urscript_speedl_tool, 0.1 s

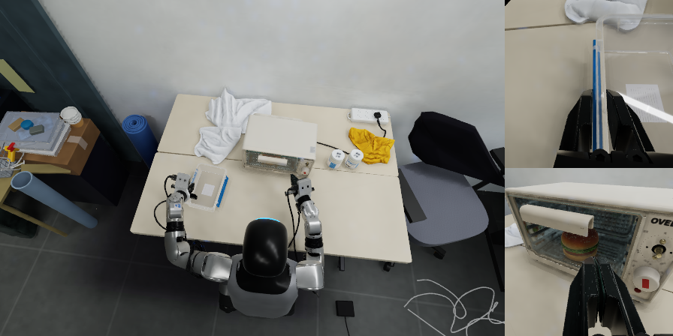R 175 996 499, -31 11 94, 95 1 32, 0. L -242 1083 505, 20 60 78, 97 -1 -24, 12. Camera 1131, 1 88 47, 100 -2 0

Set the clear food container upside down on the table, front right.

speedl(in_tool([0.004, -0.005, -0.018, 0.03, 0.02, 0.06]), a=5) # right
rq_move(255) # right
speedl(in_tool([0.013, 0.001, -0.011, 0.00, 0.00, 0.00]), a=5) # left
rq_move(255) # left
